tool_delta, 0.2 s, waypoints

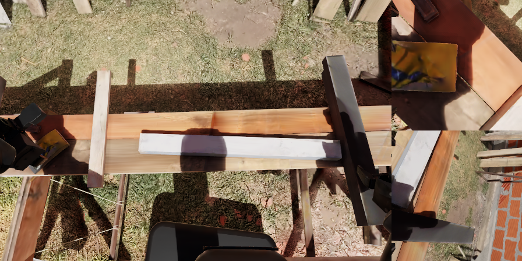R 489 821 208, -32 59 74, 92 1 39, 105. L -527 965 273, 7 99 11, 70 3 -71, 105. Camera 1014, 0 94 33, 100 0 0

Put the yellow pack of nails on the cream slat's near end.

L506506526499500501500
